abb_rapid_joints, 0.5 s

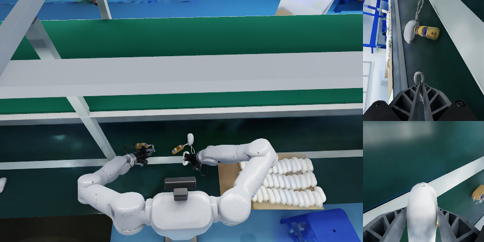R joints 3 -49 -49 -103 -21 -2 5, 386 -48 85, 25 57 -78, 15 78 61, 30. L joints 40 -37 9 -69 25 -25 26, 482 171 67, 56 -74 -37, -35 19 -92, 3. Camera -173 9 1390, 55 -3 -83, -4 -100 0
T_ROB_R: MoveAbsJ [3.0,-48.8,-48.9,-102.9,-21.2,-1.7,5.3], vmax, fine, tool0;
T_ROB_R: g_MoveTo 30.2;
T_ROB_L: MoveAbsJ [40.0,-36.5,8.8,-68.6,25.3,-25.1,25.7], vmax, fine, tool0;
T_ROB_L: g_MoveTo 3.1;

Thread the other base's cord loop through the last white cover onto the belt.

T_ROB_R: MoveAbsJ [-0.8,-51.3,-45.6,-97.3,-17.7,-4.2,0.6], vmax, fine, tool0;
T_ROB_R: g_MoveTo 16.0;
T_ROB_L: MoveAbsJ [43.5,-41.7,8.5,-55.7,24.0,-40.1,36.2], vmax, fine, tool0;
T_ROB_L: g_MoveTo 0.0;
